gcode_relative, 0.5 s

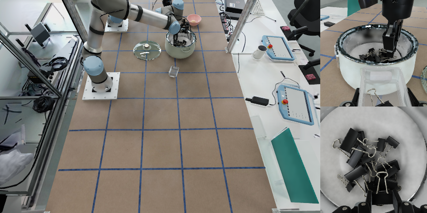R 549 -7 86, -1 0 -100, -9 -100 0, 33. L 532 195 147, 27 -85 -46, -95 -30 0, 64. Camera 429 -1113 1015, 0 48 -88, 100 0 0

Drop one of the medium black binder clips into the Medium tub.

T1 G91 G1 X0.2 Y1.0 Z21.4 A0.0 B0.1 C0.3 S0.1
T2 G91 G1 X0.0 Y0.0 Z0.0 A0.0 B0.0 C0.0 S24.3
